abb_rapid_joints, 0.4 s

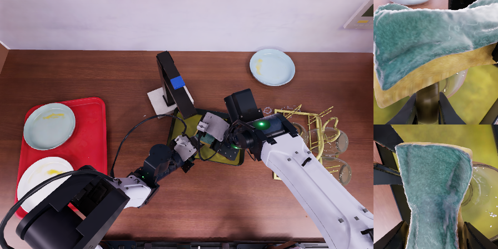R joints 19 94 69 -50 -13 -42, 321 -90 121, 18 29 -94, 90 -44 3, 45. L joints -36 112 30 60 16 7, 327 -38 64, 57 -74 -35, -79 -61 0, 17. Camera 149 -1 707, 36 1 -93, 2 -100 0
T_ROB_R: MoveAbsJ [19.0,94.0,69.5,-49.5,-12.5,-42.0], vmax, fine, tool0;
T_ROB_R: g_MoveTo 44.7;
T_ROB_L: MoveAbsJ [-35.6,111.8,30.4,59.9,16.1,6.8], vmax, fine, tool0;
T_ROB_L: g_MoveTo 17.0;

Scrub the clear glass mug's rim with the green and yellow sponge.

T_ROB_R: MoveAbsJ [19.7,93.4,68.8,-50.4,-13.0,-40.2], vmax, fine, tool0;
T_ROB_R: g_MoveTo 0.0;
T_ROB_L: g_MoveTo 0.0;
